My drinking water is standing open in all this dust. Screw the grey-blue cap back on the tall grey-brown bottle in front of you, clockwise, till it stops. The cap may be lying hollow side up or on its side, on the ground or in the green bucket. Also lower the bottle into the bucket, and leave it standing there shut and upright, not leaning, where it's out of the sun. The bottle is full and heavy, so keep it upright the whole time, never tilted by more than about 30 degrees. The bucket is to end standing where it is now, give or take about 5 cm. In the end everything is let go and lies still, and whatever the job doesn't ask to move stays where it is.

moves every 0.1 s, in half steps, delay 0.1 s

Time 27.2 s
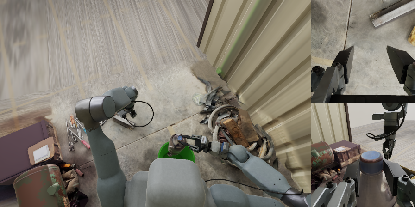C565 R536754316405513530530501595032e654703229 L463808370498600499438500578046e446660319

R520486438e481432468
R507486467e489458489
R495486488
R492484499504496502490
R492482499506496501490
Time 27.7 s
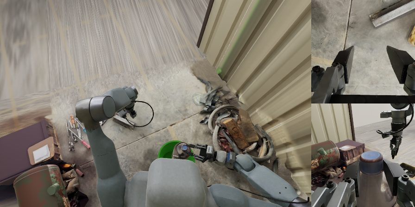C565 R541755306405512529530502595032e651692222 L463808370498600499438500578046e446660319

R494484501
R494486501
R494488501
R496492498
R498494498
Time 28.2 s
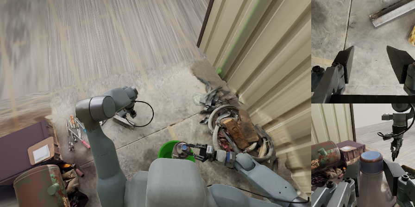C565 R540753306405512528529500596032e651692223 L463808370498600499438500578046e446660319

hold
hold
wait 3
R500528500
R500556500
R502592502
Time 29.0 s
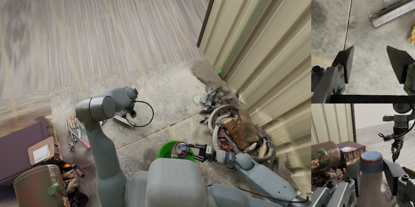C565 R539755305405511528528498596032e652694225 L463808370498600499438500578046e446660319

R502610500
R502626500
R504632500
R504636500
R504638498
